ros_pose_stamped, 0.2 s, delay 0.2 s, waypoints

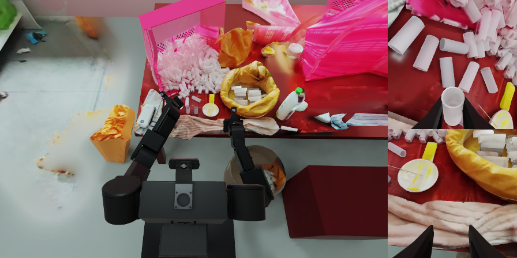R 501 -224 126, 76 6 -65, 8 -100 0, 38. L 639 79 81, 66 -13 -74, 45 -72 53, 20. Camera -144 -30 1198, 48 0 -88, 2 -100 0
right_pose: {position: {x: 0.5014, y: -0.2241, z: 0.1262}, orientation: {x: -0.908, y: -0.037, z: -0.418, w: 0.015}}
right_gripper: {position: 0.0376}
left_pose: {position: {x: 0.6388, y: 0.0795, z: 0.0811}, orientation: {x: 0.875, y: 0.323, z: 0.308, w: 0.189}}
left_gripper: {position: 0.0202}

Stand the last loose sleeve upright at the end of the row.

right_pose: {position: {x: 0.5015, y: -0.2242, z: 0.1262}, orientation: {x: -0.907, y: -0.038, z: -0.420, w: 0.015}}
right_gripper: {position: 0.0380}
left_pose: {position: {x: 0.6229, y: 0.0772, z: 0.0871}, orientation: {x: 0.872, y: 0.151, z: 0.448, w: 0.126}}
left_gripper: {position: 0.0172}
